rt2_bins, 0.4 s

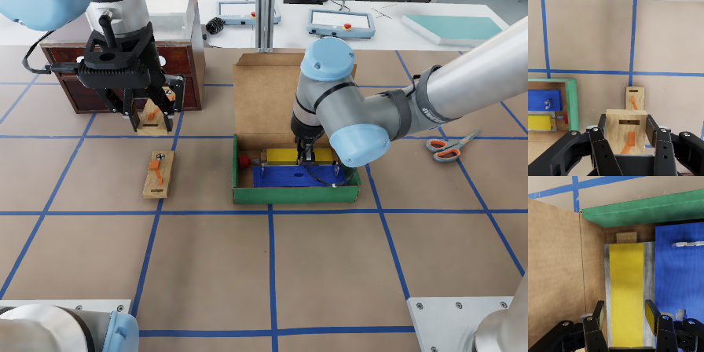R 463 -78 37, 31 1 -95, -95 -2 -31, 54. L 364 212 202, 0 0 -100, -2 100 0, 52. Camera -78 32 577, 65 -3 -76, -2 -100 2

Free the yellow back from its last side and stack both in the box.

0 126 128 141 128 128 128 83 128 128 128 128 128 128 217
